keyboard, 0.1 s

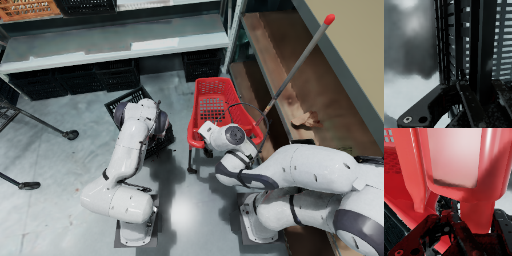R 65 936 389, -24 93 28, 3 30 -95, 36. L -280 1369 615, -16 98 14, -54 -21 81, 23. Camera 1639, 1 89 46, 100 -1 0

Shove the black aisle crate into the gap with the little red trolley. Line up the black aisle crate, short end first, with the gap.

R> a6 s5 e1 x35 L> d7 r1 w8 e2 x23
